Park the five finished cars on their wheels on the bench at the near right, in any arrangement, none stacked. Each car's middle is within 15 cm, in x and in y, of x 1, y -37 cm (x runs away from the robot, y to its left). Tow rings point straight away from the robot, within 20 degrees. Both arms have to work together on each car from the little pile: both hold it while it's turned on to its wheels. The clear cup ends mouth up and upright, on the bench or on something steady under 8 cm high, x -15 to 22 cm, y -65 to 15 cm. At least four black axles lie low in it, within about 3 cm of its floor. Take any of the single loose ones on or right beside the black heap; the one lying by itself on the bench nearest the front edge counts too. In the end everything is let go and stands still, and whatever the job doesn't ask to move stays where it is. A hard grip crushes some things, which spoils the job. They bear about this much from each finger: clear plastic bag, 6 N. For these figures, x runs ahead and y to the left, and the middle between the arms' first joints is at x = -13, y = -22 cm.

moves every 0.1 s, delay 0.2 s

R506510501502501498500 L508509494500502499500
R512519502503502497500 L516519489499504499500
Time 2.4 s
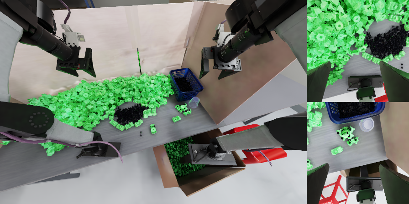C553 R564565335500587549600501498087 L415565342502586550600501494087

R515528506507503496500 L522526485501505499500
R517529510511503495500 L524525484504505499500
R516529510511502495500 L522524484504504499500
R517531508511502494495 L521525485504504499500
R517533507512503494495 L521528488504504499500
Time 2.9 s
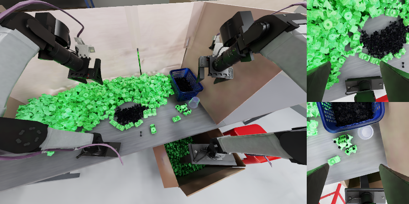C553 R567578340502582557600501495087 L422577338507587550599500486087

R518535505513503494500 L522530487504504499500
R516525502510503495500 L517522489503503499500
R517526499510503495500 L517521490503503499500
R516529500512503495500 L518523492504503499500
R518535497513504495500 L521529489504504499500
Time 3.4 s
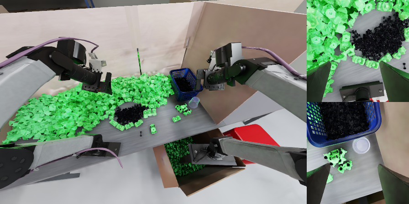C553 R570592343506573569600499492083 L430589334511585552598500479087

R516526496509504495500 L515521491503503499500
R516526493508504495500 L515522491503503499500
R515526495511504496500 L518524492505504499500
R516533491512504496500 L521531489504505499500
R514524492507503496500 L514521491503502499500
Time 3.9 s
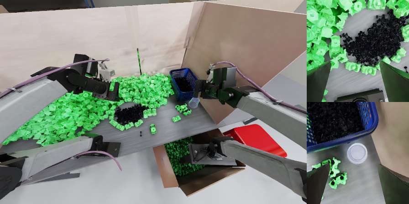C553 R574606344510560580599499489083 L438601332516582554596500472087

R510521497504502497500 L514521492503502499500
R506516506505502498500 L517523494504503498500
R505521506504501498500 L519528491504504499500
R505521502 L513521492502502499500
R504514502500501498500 L512516495503502499500
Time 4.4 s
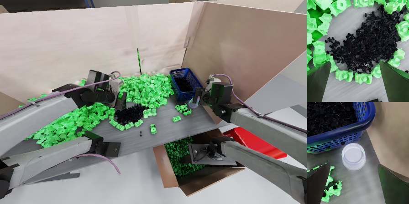C553 R576617344512549587599500487083 L447614328522580556593501463087

R503505504 L512512499504502498500
R503503505502501499500 L512512497503503498500
R503503504 L510511497503502499500
R503503502 L509508498503502499500
R503503501501500499500 L506505499
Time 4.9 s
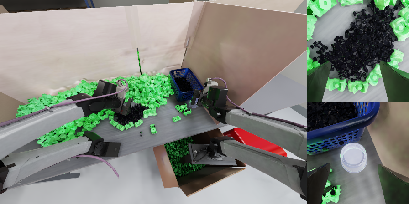C553 R576621345512548587599500487083 L452621327526578557591501458087

R503501501 L505504500
R503501500 L506504501502501499500
R502500500 L507506500
R502500501 L506507499501501499500
R502499501 L504504499
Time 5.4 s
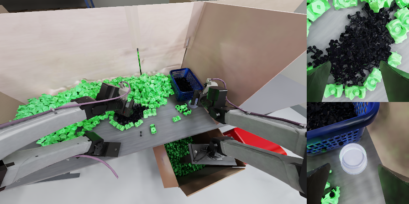C553 R576622345512547587599500486083 L454623327528576559590501456087

R501498502 L502502499
R501497502
R501497502
R501497502
R501497502
R501497502
R501497502
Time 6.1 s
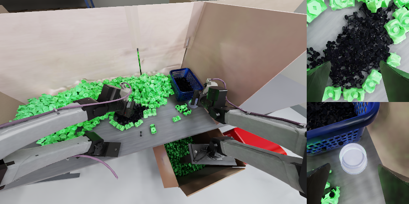C553 R576622345512548587599500486083 L455624327529575559589501455087

R501497502
R501497502
R501497502
R501497502
R501497502
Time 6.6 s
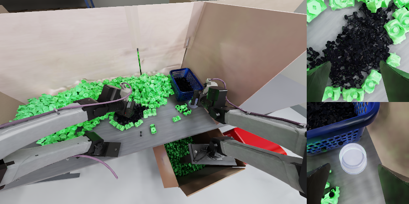C553 R576622345512548587599499487083 L455624327528575559590501456087

R500497502
R500497502
R500497502
R500497502
R500497502
R500497502
R499497502
R499497502
R499497502
R499497502
R499497502
R499497502
R499497502
R499497502
R499498501
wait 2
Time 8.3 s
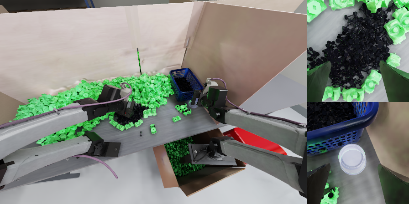C553 R577621346512547587599499487083 L455624327528575559590501456087

hold
R498504505
R497509509
R497515510
R498516509
R499513504
R500512503
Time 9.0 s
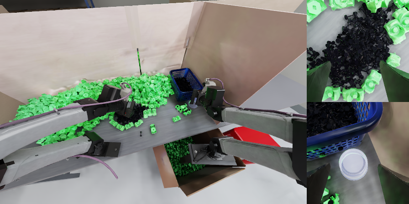C553 R576624350512546588599499487083 L455624327528575559590501456087

R500510503
R501512502499500501500
R501510501
R501510501
R503510501
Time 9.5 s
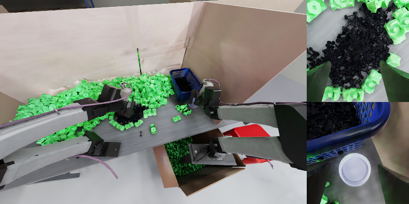C553 R576627352512546588599499487083 L455624327528575559590501456087

R503511502499501500500
R502508501
R502506499
R502503498
R501502498
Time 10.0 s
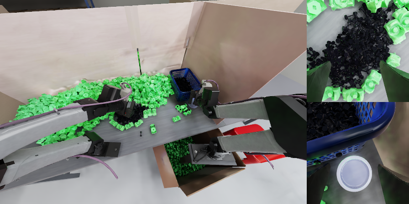C553 R577630354512546588599500486083 L455624327529575559590501456087

R501502498
R502502498
R501502498
R501502498
R502503498
R501502498
R501503498
R502503498
R501503498
R501503498
R502503498
R501503498
R501503498
R502503498
R501503498
R501503498
R502503498
R501503498
R501503498
R501503498
R501503498
R501503498
R501503498499500500495
R501503498499500500495
R501503498499500500495
R501503498499500500495
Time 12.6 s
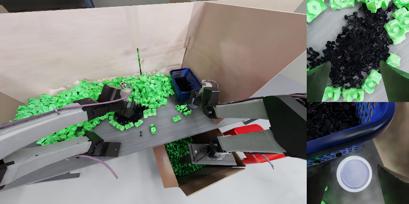C553 R577630354512546588599500486078 L455624327529575559590501456087

R501502498500500500495
R501502498500500499495
R501503498499500499495
R501504497498500499495
R501504497499500500495
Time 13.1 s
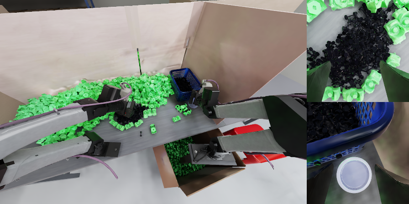C553 R577629354512545588599500486070 L455624327529575559590501456087

R501504497499500500495
R501504497499500500495
R501504497498500500495
R501504497499500499495
R501503497499500499495
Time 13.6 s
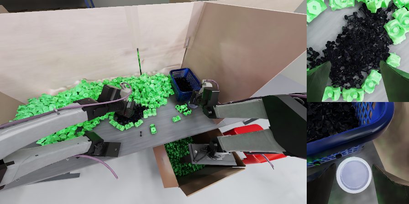C553 R577629354512546588599500486062 L455624327529575559590501456087

R501504497498500500495
R501504496498500500495
R501503497499500500495
R501503497499500499495
R501503496499500499495
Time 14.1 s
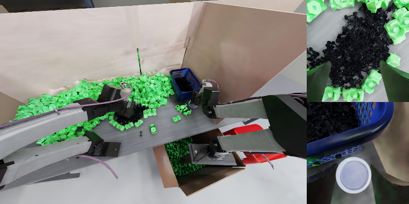C553 R577629354513545588599500486056 L455624327529575559590501456087

R501503497499500500509
R500504496
R496491491501500500500 L506496497502504497500
R493479486504500500500 L512493495504508494500
R492465483506500501500 L519488493505512490500
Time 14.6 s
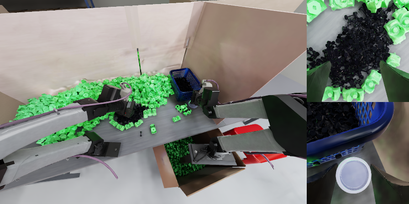C553 R577629354513546588599500486056 L455624327529575560590501456087

R492461481507501502500 L524487491505514488500
R496476485504502502500 L519492492502512492500
R493476485503502505500 L522491490503513490500
R490476481501502508500 L526488490504515488500
R479468483500501515500 L530483488506517485500
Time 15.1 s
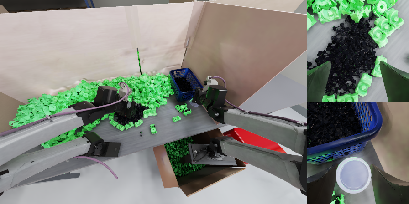C553 R574618348511541590599502487056 L462619326544566561584494446087

R472462489500501521500 L532482487506517485500
R468473492495501525500 L532485486505517485500
R466482493492501526500 L531487486503517485500
R464485494491500528500 L530491485501517485500
R462485494490500528500 L531493484500517486500
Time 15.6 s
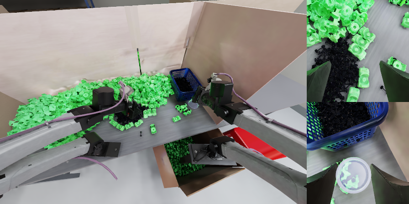C553 R568610340504551586597517485056 L473611324567546558570487430087

R461483493490500529500 L531494483500518487500
R461482493490500529500 L530493484500518487500
R461483492489501529500 L529489487502516486500
R461484491488501529500 L528487489503515486500
R461485491488501529500 L528487492504513488500
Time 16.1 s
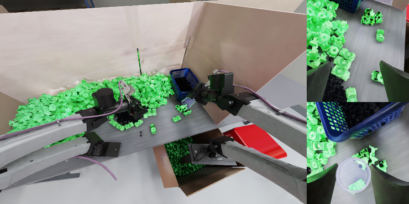C553 R556606338487563577587545478056 L486603321585523547551482416087

R462486490488501529500 L528488495504511489500
R463493488487501528500 L524497497501508494500
R464499485485501527500 L520507500498504498500
R465501484484501527500 L513507501497502500500
R465501485484501527500 L507502502
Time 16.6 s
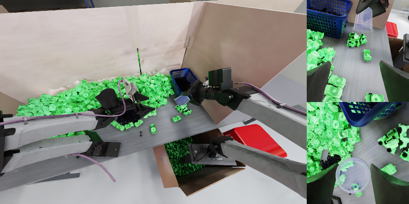C553 R544602335468566568567567467056 L497596320593503536536485408087

R465504484484502527500 L504497503
R466510482482502527500 L503496504
R467514481481502527500 L503496504
R469515482481502526500 L503496504
R478514483484501519500 L503496504
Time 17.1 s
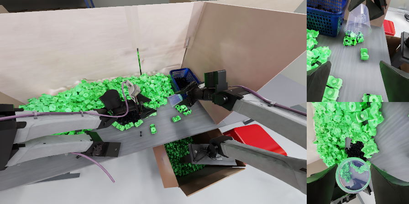C553 R532600334448560561541580456056 L499598319594504534534483407087

R481514484485501516500 L503496504
R482512486488501515500 L503496504
R483513486488500514500 L503496504
R486514486488500512500 L503496504
R487513487490500510500 L502496504
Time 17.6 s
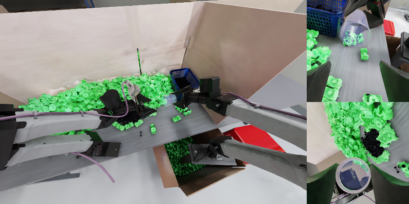C553 R524601332435551556519583447056 L499598319594504534534483407087

R488512488491500509500 L501497503
R489513488491499508500 L501498502
R492514489492499506500 L500499502
R493513488493499505500 L500498502
R493512489494499505500
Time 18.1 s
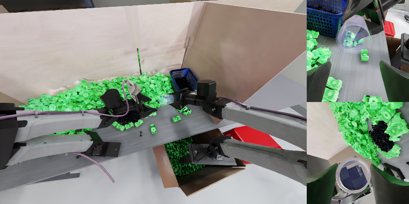C553 R519601332429544555507582443056 L499597320594504534534483408087

R494512489494499504500
R496514489494499502500
R498514489494498501500
R498512490495498500500
R499512490496498499500
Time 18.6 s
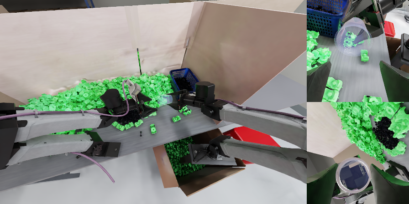C553 R518601331427541555502581441056 L499597320594504534534483408087

R499511490496499499500
R499511490496498499500
R499511490496498499500
R499511490496498499500
R499511491497499499500
R499511491497499499500
R499509492497499500500
R500507493
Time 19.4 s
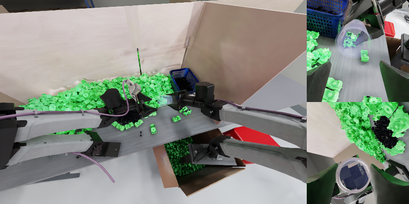C553 R518602331427542554502580440056 L500597320594504534534483408087

R500507493
R500507493
R499507494
R499506494
R499504495
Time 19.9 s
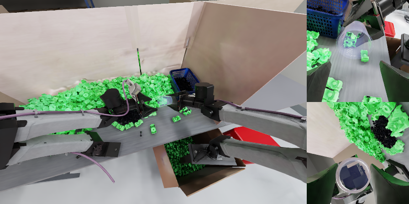C553 R518603330427543553502579439056 L500597320594504534534483408087

R499503496
R499503496
R499503495
R499503496
R499503496
R499502496
R499502496
R499502496 L507499503501500501500
R499502496 L513497506
R499502496 L517499508
R499502496 L517502506501499502500
R499501497 L512503504
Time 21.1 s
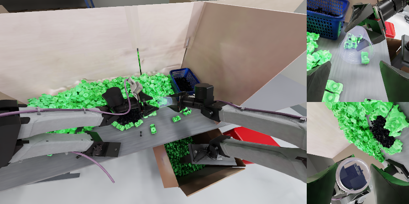C553 R518604329427543552502579438056 L503596322594504534534482408087

L510501504
L509502504
L510502503
L509501502
L509500502
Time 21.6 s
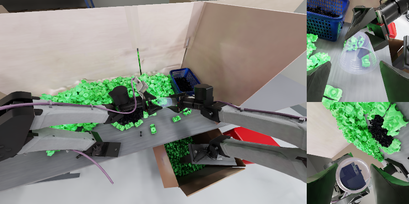C553 R517605329426544552503578438056 L507597324594506534535483408087

L509500502501500499500
L509500502
L506500501
L503499500
L502499499
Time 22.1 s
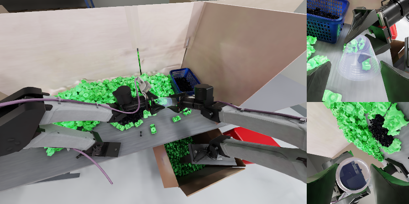C553 R517604329426543552502578438056 L510598325594506534535483408087

L502499499
L502499499
L502499499
L502499499
L502499499
L502499499
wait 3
L501500500500500500495
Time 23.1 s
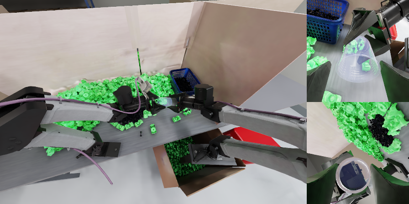C553 R517604329426543552502579438056 L511598325594505534535483408087

L500500500500500500495
L500500500500500500495
L500500500500500500495
L500500500500500500495
L500500500500500500495
L500500500500500500495
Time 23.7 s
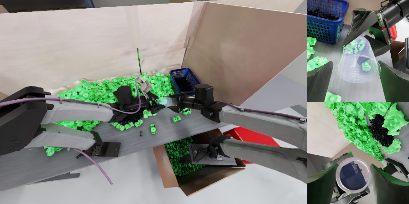C553 R517604329426543552502579438056 L511597325594505534535483408078

L500501500500500500495
L500501500500500500495
L499501501500500500495
L499501501500500500495
L499501501500500500495
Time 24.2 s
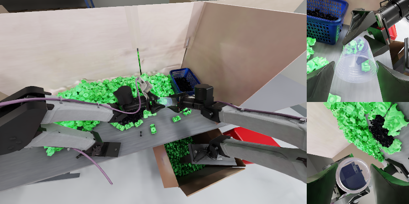C553 R517604329427543552502578438056 L511597324594505534534483408070

L499501501500500500495
L498501502500499500495
L498501502500499500495
L498501502500499500495
L498501502500499500509
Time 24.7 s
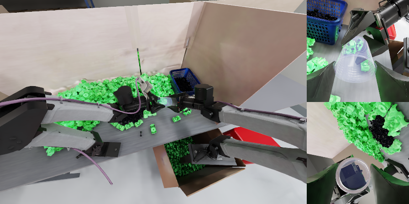C553 R518604329427543553502579438056 L511597324594505533534483407066

L498501502
L498501502
L499501501
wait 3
L499501501
L499501501
hold
hold
R500500499500499500532
R500500499500499500532
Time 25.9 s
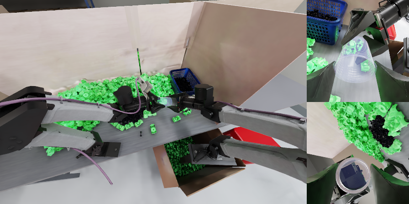C553 R518604329427543553502579438056 L511597324594505533534483407067

R501500501500500499518 L499503499
R503501505500503499500 L500503498
R503501506500504498500 L500503498
R504501507500504498500 L500503498
R504501508500505498500 L500503497
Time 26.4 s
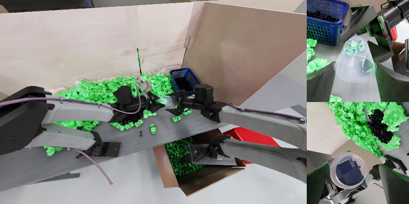C553 R516604327424542549504578438087 L511597325594504535535484408067

R504500508501505499500 L500502497
R511487507506504498500 L490503503501501501500
R519474506512503498500 L480504509502501500500
R518473507513503498500 L480504508
R521477510514502492500 L490506494499503506500
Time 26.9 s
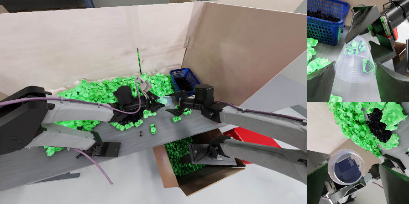C553 R517603326423542548505579439087 L510597326593504536536484408067

R523485511513500484500 L499505483496505511500
R525487517514499479500 L502499479495504513500
R524487523517498476500 L506488481496503513500
R524490523516497474500 L504487480497502514500
R526494524515498472500 L500491480497501515500
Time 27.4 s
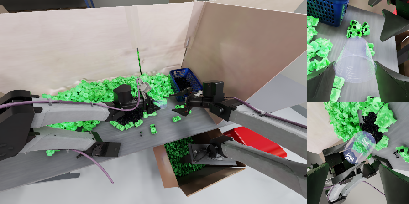C553 R525600324427549548520582446087 L505605324591524534540479411067

R528493524516498471500 L494494478497502516500
R529491525517498471500 L491495477497502516500
R528491523516497471500 L487494476498503516500
R527492521515496471500 L485494475499504516500
R526493520515496471500 L480494475500505517500
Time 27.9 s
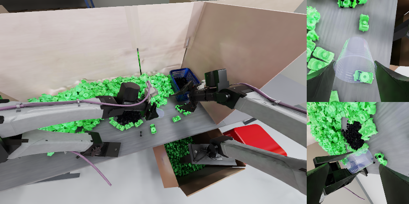C553 R532599325440565547553576462087 L500611312577558526545479413067

R526492519515496471500 L477494476500505517500
R520493517512498478500 L486490486502504509500
R521492518511499478500 L485490487503504508500
R523493517510499477500 L478492481501505512500
R521492517510501480500 L482492483501505510500
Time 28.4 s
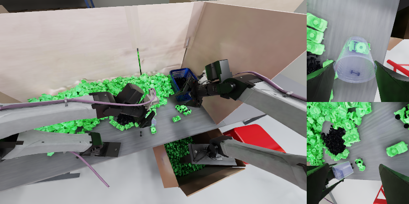C553 R537598327452573549573564476087 L491615303561577519546485412067

R521492516510501481500 L482491485502506509500
R521493513508501481500 L475492483501506511500
R519492513507501483500 L477492485501506510500
R518492513507501484500 L477491486502506509500
R518492512507502485500 L473493484501506511500
